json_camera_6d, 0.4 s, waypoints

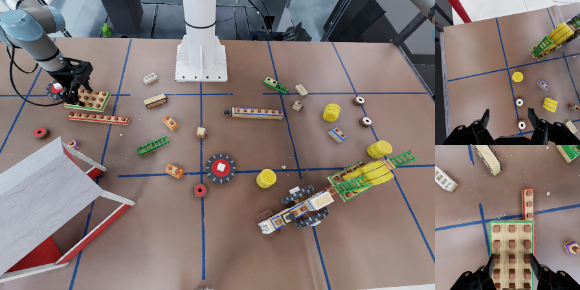R -552 -198 759, -6 42 90, -11 90 -43, 78. L 769 -148 600, -3 52 86, -99 -15 5, 87. Camera 700, 5 -42 -90
{"right": {"position": [-0.552, -0.198, 0.759], "rotation": [0.992, 0.128, 0.001, -0.115, 0.897, -0.428], "gripper": 0.078}, "left": {"position": [0.769, -0.148, 0.600], "rotation": [-0.152, 0.844, -0.515, -0.988, -0.148, 0.050], "gripper": 0.087}}

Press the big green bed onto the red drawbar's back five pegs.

{"right": {"position": [-0.563, -0.142, 0.743], "rotation": [0.994, 0.108, 0.010, -0.093, 0.899, -0.427], "gripper": 0.068}, "left": {"position": [0.769, -0.148, 0.600], "rotation": [-0.152, 0.843, -0.515, -0.988, -0.148, 0.050], "gripper": 0.087}}
